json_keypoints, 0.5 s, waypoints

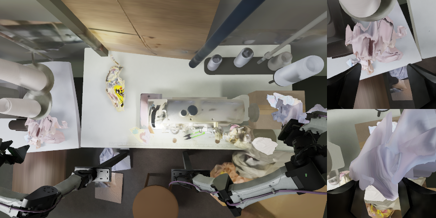R 284 -628 330, 70 -25 -67, -23 -97 13, 50. L 193 506 268, 73 -13 -67, -23 -97 -6, 76. Camera 299 -195 1068, 7 7 -100, 1 -100 -7
{"right": {"points": [200.4, -597.6, 410.0, 292.0, -594.3, 325.1, 276.1, -661.7, 334.1]}, "left": {"points": [105.4, 521.3, 348.5, 182.2, 459.6, 264.8, 203.8, 553.1, 270.9]}}

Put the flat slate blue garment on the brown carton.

{"right": {"points": [230.8, -620.8, 349.5, 302.9, -621.7, 252.5, 303.0, -651.5, 257.5]}, "left": {"points": [105.4, 521.3, 348.7, 182.2, 459.4, 265.0, 203.9, 553.1, 271.1]}}
